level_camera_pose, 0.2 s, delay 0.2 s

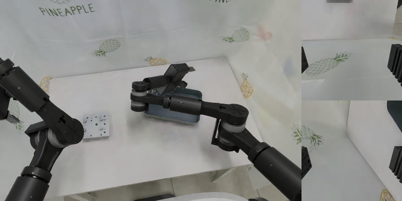R 160 780 584, 71 48 51, -43 87 -22, 80. L -421 594 322, 1 100 -1, 15 -1 -99, 80. Camera 943, 0 86 51, 100 0 0
R540695396571548551457587478080 L395648330501600499515499401080

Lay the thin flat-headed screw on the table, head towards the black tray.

R528713392526593525404529493080
